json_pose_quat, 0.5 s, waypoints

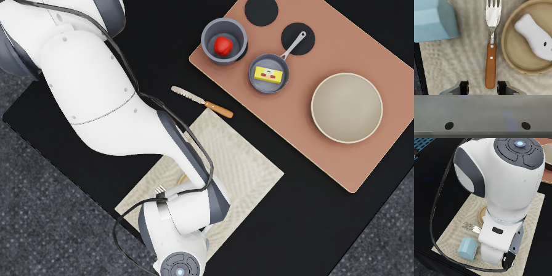R 707 -273 79, 0 0 -100, 1 100 0, 40. Camera 625 -98 880, -6 6 -100, 77 64 -1
{"arm": {"position": [0.707, -0.273, 0.079], "rotation": [0.001, 0.004, 1.000, 0.001], "gripper": 0.040}}

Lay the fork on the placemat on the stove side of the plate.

{"arm": {"position": [0.725, -0.260, 0.061], "rotation": [-0.001, 0.013, 1.000, 0.001], "gripper": 0.039}}
